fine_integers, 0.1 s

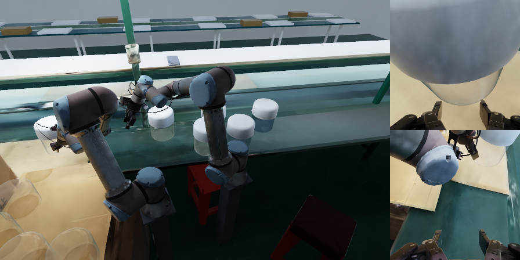R 462 253 203, 9 48 -87, 100 -5 8, 60. L 564 638 65, 45 32 -83, 33 -93 -17, 60. Camera -662 319 969, 72 -33 -61, -41 -91 0
46205,25260,20290,-20013,-19344,-6025,6042,56447,63770,6476,-27542,-4027,-7494,5977

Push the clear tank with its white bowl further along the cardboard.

46185,25257,20295,-20017,-19348,-6000,5960,58121,65066,7186,-27541,-4050,-7429,6034
